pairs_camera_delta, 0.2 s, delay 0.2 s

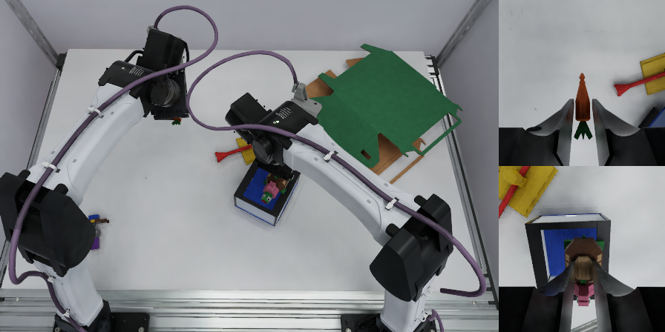R 68 2 771, 26 2 96, 86 44 -25, 20. L -164 -119 817, 1 -13 99, 100 -3 -1, 16. Camera 860, 0 -42 -91

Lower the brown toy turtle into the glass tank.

R: position x=-5 y=-7 z=-9 rotation rx=+1.0 ry=-2.2 rz=-0.1 grip=-20 | L: position x=-9 y=-2 z=+8 rotation rx=-4.3 ry=-1.7 rz=-1.2 grip=-16
